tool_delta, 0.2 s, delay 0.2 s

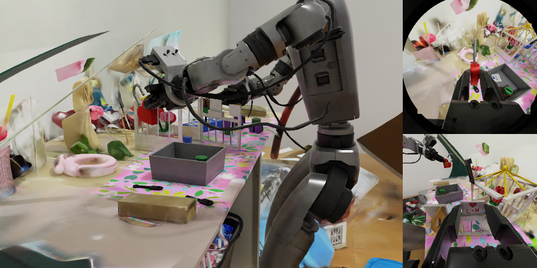R 47 246 1349, -68 10 -73, -73 3 68, 41. L -97 182 972, -61 42 67, 74 0 67, 16. Camera 368, 0 24 97, 100 0 0

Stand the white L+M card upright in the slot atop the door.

R496500500498502500517 L500500500500500500484
